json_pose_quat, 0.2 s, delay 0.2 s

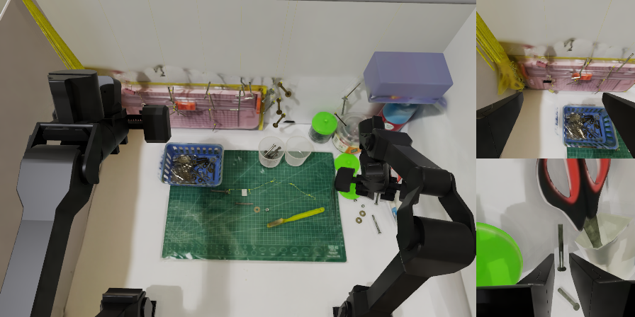R 292 -338 16, -15 -38 -91, -31 -86 41, 15. L 352 233 291, 77 2 -64, 2 -100 0, 86. Camera 24 14 790, 43 1 -90, 3 -100 0
{"right": {"position": [0.292, -0.338, 0.016], "rotation": [0.204, 0.963, -0.169, -0.042], "gripper": 0.015}, "left": {"position": [0.352, 0.233, 0.291], "rotation": [0.005, -0.906, -0.011, -0.423], "gripper": 0.086}}

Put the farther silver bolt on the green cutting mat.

{"right": {"position": [0.292, -0.337, 0.015], "rotation": [0.204, 0.963, -0.170, -0.037], "gripper": 0.000}}
